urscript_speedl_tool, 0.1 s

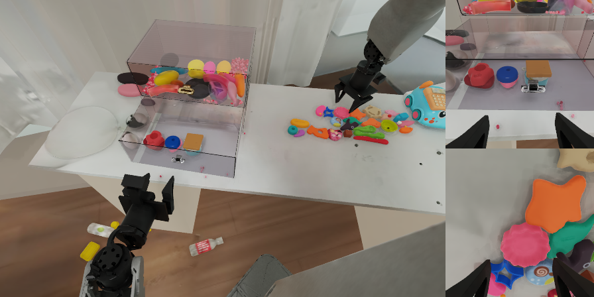R 429 555 566, -3 100 -2, 46 -1 -89, 58. L -159 495 247, 16 25 95, 99 0 -17, 61. Base. Head -45 55. Camera 597, 0 82 57, 100 0 0

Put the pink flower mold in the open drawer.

speedl(in_tool([0.030, 0.020, 0.038, -0.03, 0.04, 0.07]), a=5) # right
rq_move(88) # right
speedl(in_tool([0.000, 0.000, 0.000, 0.00, 0.00, 0.00]), a=5) # left
rq_move(77) # left
set_base([0.000, 0.000, 0.00])
set_head([0.00, 0.00])
